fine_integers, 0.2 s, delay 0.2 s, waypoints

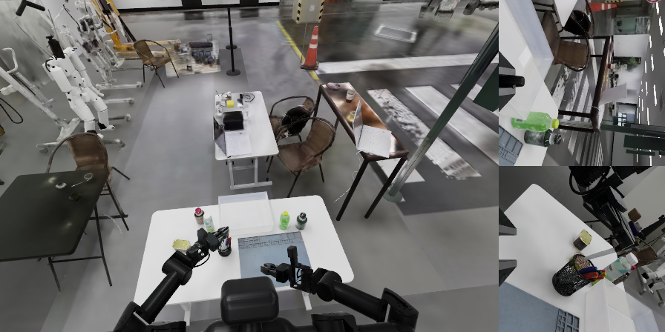R 346 -82 208, 41 82 -39, 59 -57 -57, 25. L 538 112 239, 68 -71 -16, -72 -70 5, 12. Camera -85 -9 1349, 70 -2 -71, -4 -100 -2
34635,-8158,20836,-20357,-4482,-8630,2454,53772,11207,23900,19031,-7566,15923,1235

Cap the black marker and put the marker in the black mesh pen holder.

34534,-8276,20576,-20501,-4460,-8491,2558,54853,13165,19900,19043,-7598,16145,0
